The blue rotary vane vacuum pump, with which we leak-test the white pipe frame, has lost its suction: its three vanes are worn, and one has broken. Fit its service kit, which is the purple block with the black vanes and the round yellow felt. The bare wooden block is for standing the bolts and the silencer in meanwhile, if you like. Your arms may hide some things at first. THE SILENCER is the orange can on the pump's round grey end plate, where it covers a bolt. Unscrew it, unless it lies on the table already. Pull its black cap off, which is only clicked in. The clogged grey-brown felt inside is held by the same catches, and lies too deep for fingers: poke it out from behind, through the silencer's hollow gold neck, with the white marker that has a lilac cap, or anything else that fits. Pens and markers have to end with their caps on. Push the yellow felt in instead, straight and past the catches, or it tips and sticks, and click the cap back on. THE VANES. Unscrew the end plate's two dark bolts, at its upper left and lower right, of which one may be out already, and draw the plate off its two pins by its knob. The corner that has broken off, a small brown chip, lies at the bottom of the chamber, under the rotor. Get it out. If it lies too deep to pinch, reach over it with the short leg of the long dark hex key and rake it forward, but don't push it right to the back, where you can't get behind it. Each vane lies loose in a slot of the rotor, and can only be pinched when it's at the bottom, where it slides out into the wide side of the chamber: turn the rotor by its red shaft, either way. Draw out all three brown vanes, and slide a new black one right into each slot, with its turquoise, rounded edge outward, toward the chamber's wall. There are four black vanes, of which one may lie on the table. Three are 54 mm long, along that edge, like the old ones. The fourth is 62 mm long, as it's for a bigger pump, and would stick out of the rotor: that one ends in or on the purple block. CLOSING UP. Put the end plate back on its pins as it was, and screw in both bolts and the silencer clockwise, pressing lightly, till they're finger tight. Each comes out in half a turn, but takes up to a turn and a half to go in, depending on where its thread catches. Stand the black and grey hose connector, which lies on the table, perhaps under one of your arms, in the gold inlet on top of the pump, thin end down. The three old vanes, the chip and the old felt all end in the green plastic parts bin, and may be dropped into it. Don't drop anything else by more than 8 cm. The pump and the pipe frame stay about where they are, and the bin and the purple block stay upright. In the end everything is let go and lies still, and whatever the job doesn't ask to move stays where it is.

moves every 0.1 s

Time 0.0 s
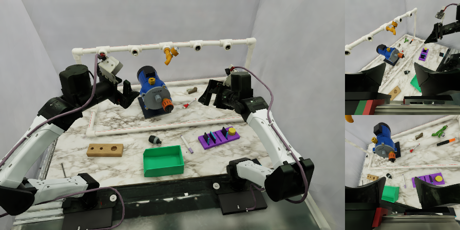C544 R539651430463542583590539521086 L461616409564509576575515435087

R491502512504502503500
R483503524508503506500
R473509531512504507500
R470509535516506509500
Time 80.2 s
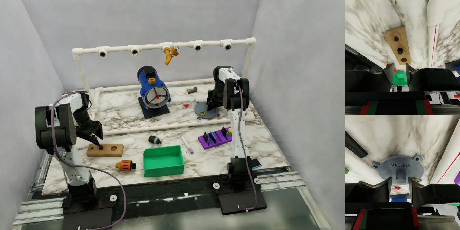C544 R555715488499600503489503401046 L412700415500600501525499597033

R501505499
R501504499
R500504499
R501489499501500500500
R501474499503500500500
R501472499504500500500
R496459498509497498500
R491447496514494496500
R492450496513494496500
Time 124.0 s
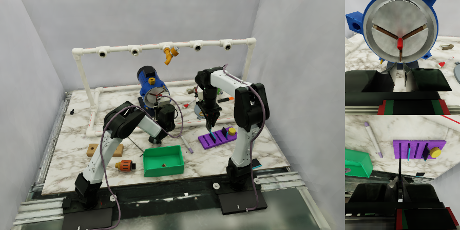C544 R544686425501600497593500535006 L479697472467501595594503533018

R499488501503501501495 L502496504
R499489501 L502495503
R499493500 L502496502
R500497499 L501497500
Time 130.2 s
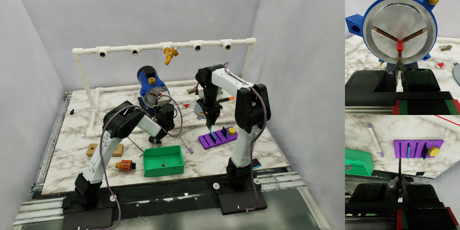C544 R543683425501600499594500535006 L480697471469501595595502531006

L514502459
L513501459
L512499457497501501495
L510496454496503500495
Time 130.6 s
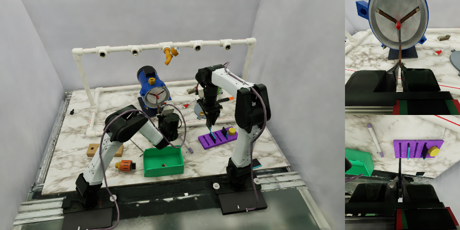C544 R543683425501600499594500535006 L483702458471505595595509529006

L507483466499502497495
L506469468500504492495
L505467467499505490495
L504473459496508492495
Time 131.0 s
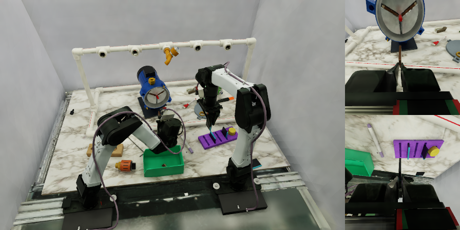C544 R543683425501600499594500535006 L484700448475509596596511524006

L507478470498507493495
L509482469496508493495
L508486467494509494495
L507486458492511495495
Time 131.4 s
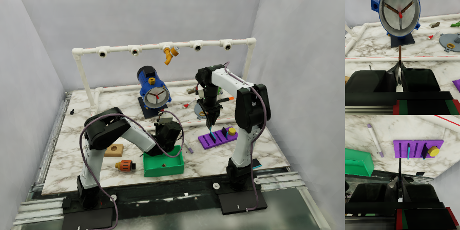C544 R543683425501600499594500535006 L484697435484517597598509515006

L509483468495509494495
L508483468494509493495
L506488466492509495495
L505489457490511496495
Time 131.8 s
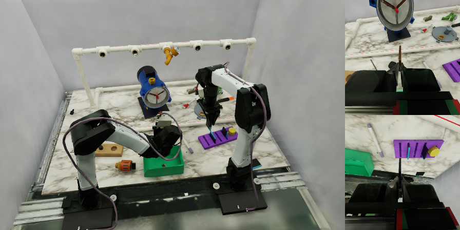C544 R543683425501600499594500535006 L486694424494525597600507504006

L507487466493509495495
L505487466493508495495
L503490464491508497495
L503490456490510498495
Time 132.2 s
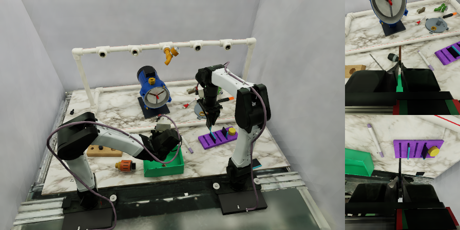C544 R543683425501600499594500535006 L487692413504533594600505494006

L504488465492508497495
L503487466492508497495
L502488469492507497495
L504486466492508497495
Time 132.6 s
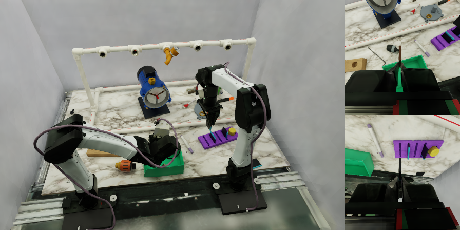C544 R543683425501600499594500535006 L486692402512542590599506484006

L508483468493507495495
L507483479495504495495
L508487486496503495495
L510489490498502494495
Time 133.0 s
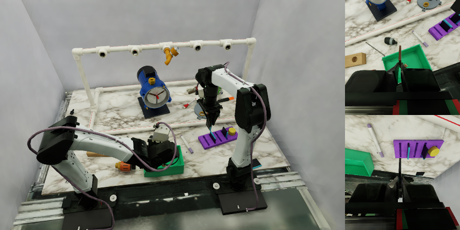C544 R543683425501600499594500535006 L486692395516548586598506479006

L511490491499502493495
L512490491499502493495
L510491493499502493495
L509493493500502494495
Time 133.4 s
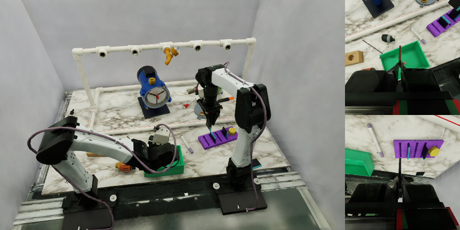C544 R543683425501600499594500535006 L487694392518551584597504476006

L508494493500502494495
L507495493500502495495
L507494496500501495495
L507491498501500494495
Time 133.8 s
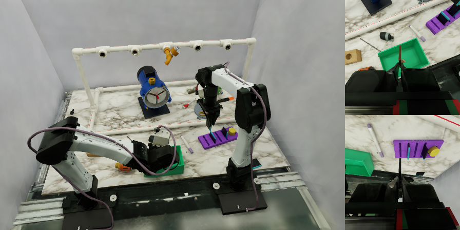C544 R543683425501600499594500535006 L487695390519552583597504475006

L507490499501500495495
L507490499502500495495
L506490500502500495495
L506490500502500496495
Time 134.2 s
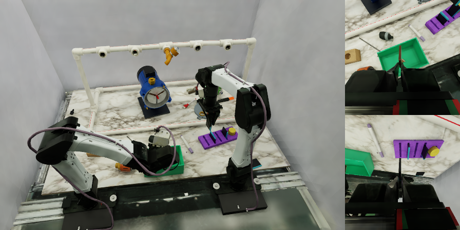C544 R543683425501600499594500535006 L487695390520552583597503475006

L506490501502500496495
L505490501502500496495
L505491501502500496495
L504492502501500497495
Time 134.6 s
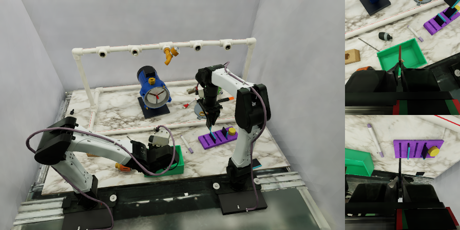C544 R543683425501600499594500535006 L488694389522552583597501474006

L503495502
L502497502
L502497502
L502497502
L501498502
L501498502
L501498502
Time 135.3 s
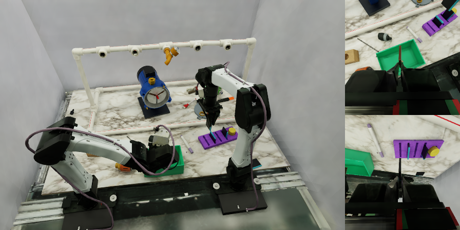C544 R543683425501600499594500535006 L488693390522551583597499474006

L501498501
hold
hold
hold
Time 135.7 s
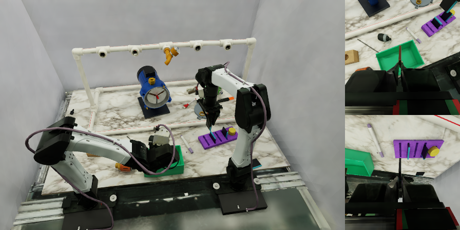C544 R543683425501600499594500535006 L489692390523551583597499474006

L499502500
L499502500
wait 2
R493502502505499502495 L499510500
R486503504510498504495 L499519500
R477505508518498507495 L499525500
R470502513525499510495 L496531499
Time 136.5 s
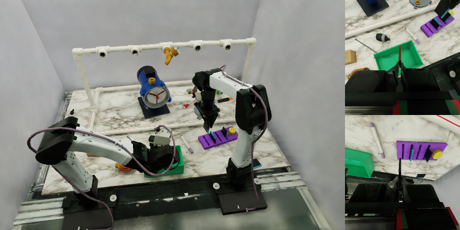C544 R541686424500600501592499538006 L490693390524550583597497474006

R466499519530500512495 L494529499
R464497524532501514495 L495523499
R462498528533503514495 L496517500
R462498529533503515495 L495514499
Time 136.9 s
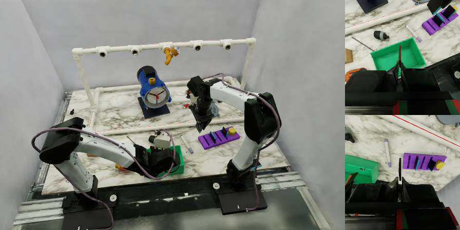C544 R531690425490596526591498542006 L491698390524550583597497474006

R461496530533504516495 L494513499500500502522
R460493532534504517495 L492513499500500503522
R459490533535505518495 L492513499500500503519
R458488534535505519495 L491514499499500504500
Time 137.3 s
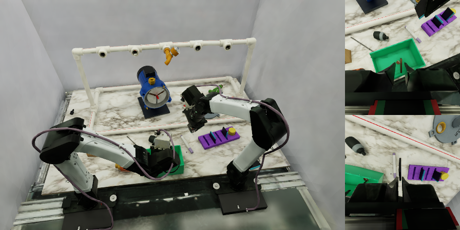C544 R522695427482586547590495543006 L490699390524549584597497475026

R457485534535505520495 L492513498499500504500
R457482535536506521495 L495508498
R457479534536506522495 L498504499
R457476534537506523495
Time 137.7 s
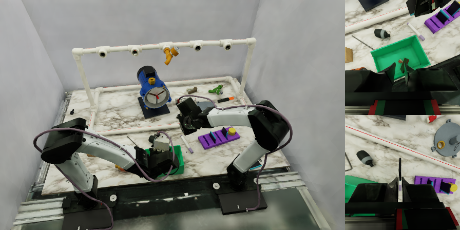C544 R513699430473570566590494543006 L489701390522550584597500475026

R457474534537507524495
R457475533536507524495
R458476531535507524495 L500490499
R460472529536507524495 L499480499
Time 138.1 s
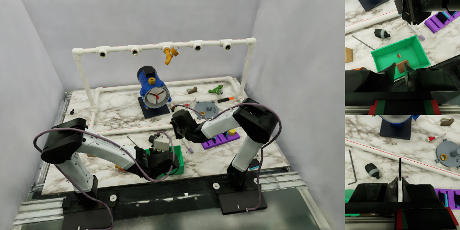C544 R503703434467548581591493541006 L488701390522550584597501475026

R460467529536507525495 L499466499
R462464527537507526495 L502450500
R472459523530507524495 L505453500500500496500
R478457529525506522495 L502467500
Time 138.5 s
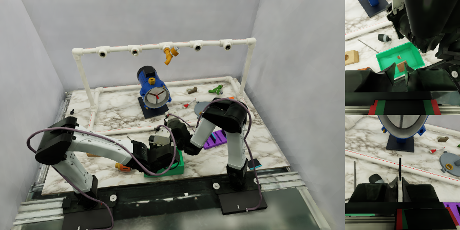C544 R494706439465526590592492538006 L489692390522550584597499475026

R481456534520505520495 L498484499
R481460537517504519495 L498490499
R484464531514504516495 L501489500
R487467526512502514495 L503488500
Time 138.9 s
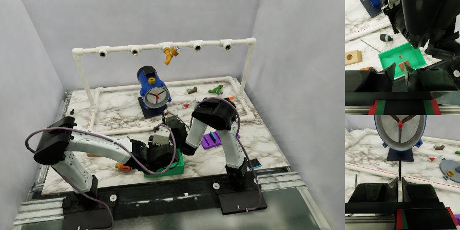C544 R490703446467513593594496534006 L488692390521551584597502475026

R488469522510501512495 L504488500
R488471523509500511495 L504490500
R489474522508500510495 L502494500
R489476519507500509495 L501498500
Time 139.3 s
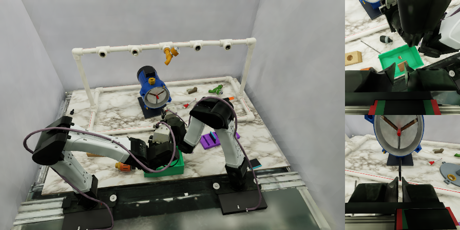C544 R489701450468510594594498533006 L489689390522550584597500475026

R489477518507499509495
R489477518507499509495
R490478518506499509495
R491478515506500509495
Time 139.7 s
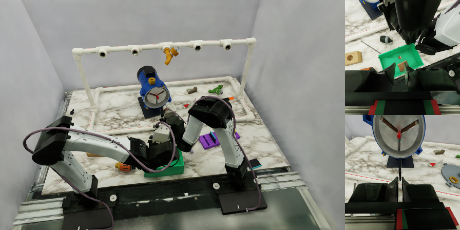C544 R487701453467508594594498533006 L488689390522550584597500475026

R492478512506500508495
R493479510506499508495
R494480509506499508495
R494480509506499508495
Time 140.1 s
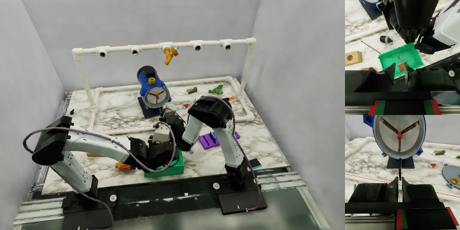C544 R487700454467508594594499533006 L489689390522550584597500475026

R494479509506500508495
R495480508505500507495
R496483505504500506495
R498490502503500503495
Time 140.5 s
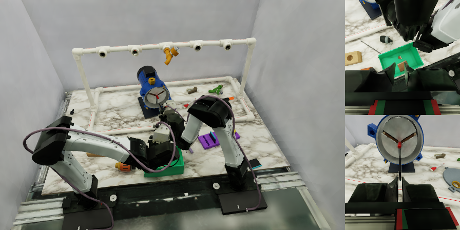C544 R486696456467502594594503533006 L489689390522550584597500475026

R499495500
R499497500
hold
hold
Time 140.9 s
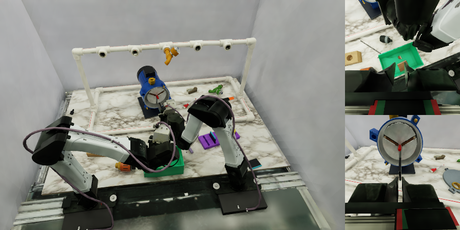C544 R485695456467500594594503533006 L489689390522550584597500474026

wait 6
R501502500
R501502500
R501502500
hold
hold
R497502505
R495502509499500501495
R493503511
R496506510
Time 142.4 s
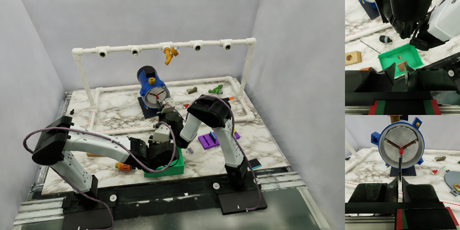C544 R484694458467499594594504533006 L489689390522550584597499474026

R498509510
R498508509
R497505510
R496504510
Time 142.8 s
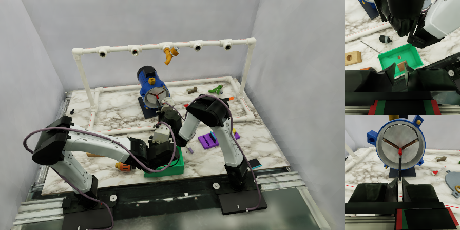C544 R483695461468500595595504532006 L489689390522550584597500474026

R497505508
R498506506
R499507503
R500506502
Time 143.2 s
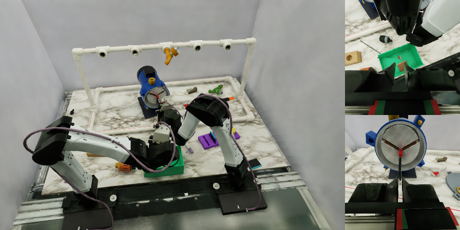C544 R482695462468500595595503532006 L489689390522550584597500474026

R500505502
R500504502
R500504501
R499502501
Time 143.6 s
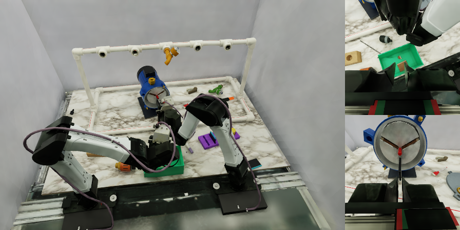C544 R483696463467501594594503533006 L489689390522550584597500474026

hold
hold
hold
hold
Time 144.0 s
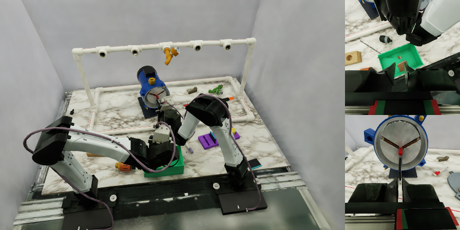C544 R482696463467501594594504533006 L489689390522550584597500474026

hold
R500500501
R500500502499501499495
R500500502
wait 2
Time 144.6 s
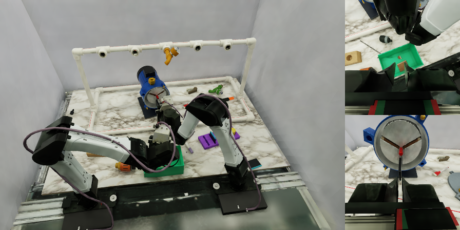C544 R482696463467502594594504533006 L489689390522550584597500474026

R502499501
R502498501
R501497501
R500497503
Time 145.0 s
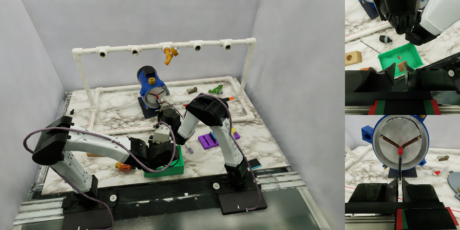C544 R482697463467503594594503533006 L489689390522550584597500474026

R498497506
R498497506
R498499508
R498502507
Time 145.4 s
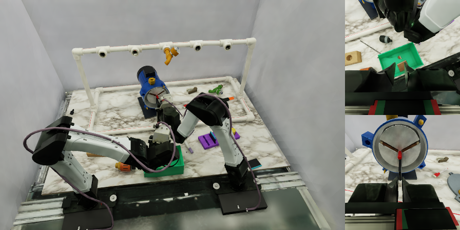C544 R482695465468501595595504532006 L489689390522550584597500474026

R497504506
R497506507
R497508507
R497508506
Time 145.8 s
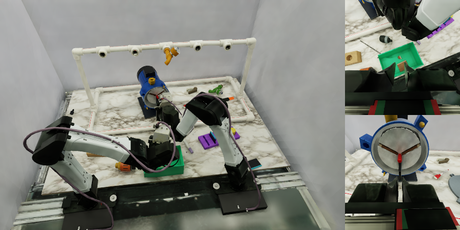C544 R481695468468501595595505532006 L489689390522550584597500474026

R497508506
R497507507
R497507506
R497507507
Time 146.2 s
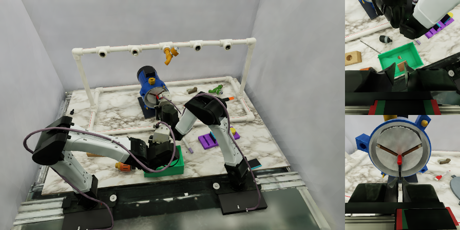C544 R480695470468501595595505532006 L489689390522550584597500474026

R497507507
R497507506
R497507507
R497507507
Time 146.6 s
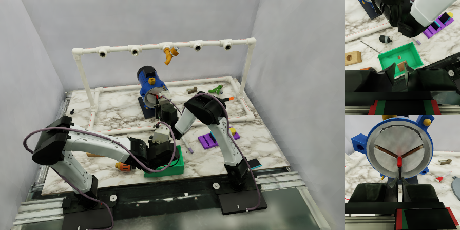C544 R479695472468501595595505532006 L489689390522550584597500474026

R497507506
R497506507
R497506507
R497506506
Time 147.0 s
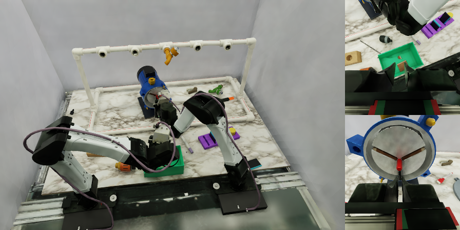C544 R479696474468501595595505532006 L489689390522550584597500474026

R497506507
R497506507
R497506507
R498506504
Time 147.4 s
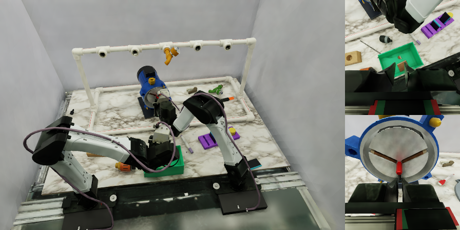C544 R478696476468502595595504532006 L489689390522550584597500474026

R499505501
R499504500
R499504500
R500504500
R500504500
R500504500
R500503500
R500503500
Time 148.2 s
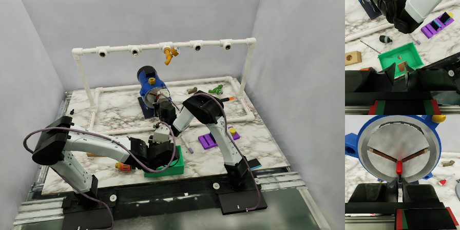C544 R478697477468502595595504532006 L489689390522550584597500474026

hold
hold
hold
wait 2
R500499501501500500514
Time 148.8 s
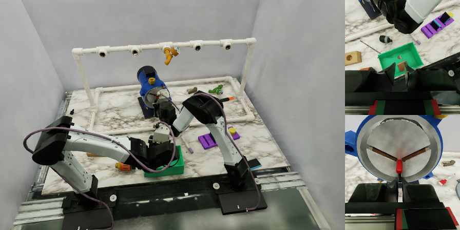C544 R478697476467503595595504532006 L489689390522550584597500474026

R500499500501500500511
R500499500501500500510
hold
R499499498
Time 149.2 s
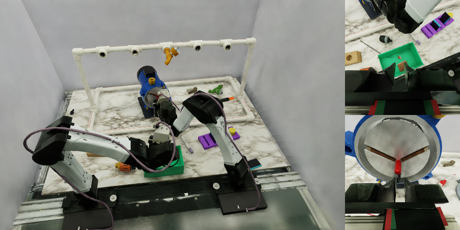C544 R478697477467502595595504532017 L489689390522550584597500474026

hold
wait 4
R506500486 L499499506501498496500
R511501472 L499498512503495492500
R512501469 L499498512503495491500
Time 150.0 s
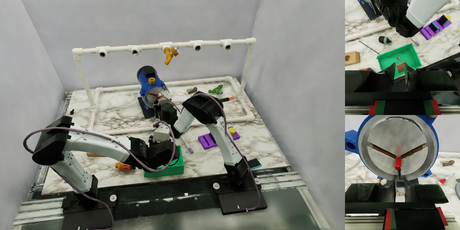C544 R479698473467501594594504533017 L490688391523549584597496476026

R518499465496500498500 L496500516504493489500
R523491466495501499500 L494500518505492488500
R529481464494502500500 L494498521506490486500
R521479474496502502500 L495495517506492488500
